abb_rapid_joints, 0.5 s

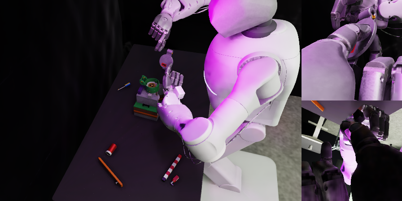R joints 98 -60 -1 107 -111 -11 34, 410 -46 344, 23 52 -82, -25 -78 -57, 28, tips -49 -75 200, -46 -110 199, -28 -77 98, -6 -78 91, 12 -85 82. L joints 70 -52 -11 105 50 34 -18, 340 0 309, 5 -52 85, -22 -84 -50, 4, tips -41 90 190, -42 101 190, -26 79 99, -6 81 93, 13 87 83. Camera 227 890 994, 16 -67 -72, -97 -22 0
T_ROB_R: MoveAbsJ [97.9,-59.6,-0.7,107.2,-111.0,-11.5,34.3], vmax, fine, tool0;
T_ROB_R: g_MoveTo 27.9;
T_ROB_R: Set_thumb [-49.2,-74.9,200.1];
T_ROB_R: Set_index [-46.3,-110.0,198.6];
T_ROB_R: Set_middle [-28.0,-77.1,98.0];
T_ROB_R: Set_ring [-6.4,-77.6,91.5];
T_ROB_R: Set_little [12.3,-84.7,81.7];
T_ROB_L: MoveAbsJ [69.5,-52.3,-11.2,104.9,50.4,34.3,-18.0], vmax, fine, tool0;
T_ROB_L: g_MoveTo 4.0;
T_ROB_L: Set_thumb [-41.3,90.2,190.3];
T_ROB_L: Set_index [-41.7,101.1,190.0];
T_ROB_L: Set_middle [-26.3,79.3,99.1];
T_ROB_L: Set_ring [-6.1,81.5,93.5];
T_ROB_L: Set_little [12.8,86.6,83.1];

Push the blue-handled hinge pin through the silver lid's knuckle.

T_ROB_R: MoveAbsJ [96.5,-57.3,-2.7,104.6,-106.0,-13.8,29.8], vmax, fine, tool0;
T_ROB_R: g_MoveTo 30.9;
T_ROB_R: Set_thumb [-49.0,-75.3,200.0];
T_ROB_R: Set_index [-46.1,-109.6,198.5];
T_ROB_L: g_MoveTo 0.0;
T_ROB_L: Set_thumb [-41.4,90.0,190.4];
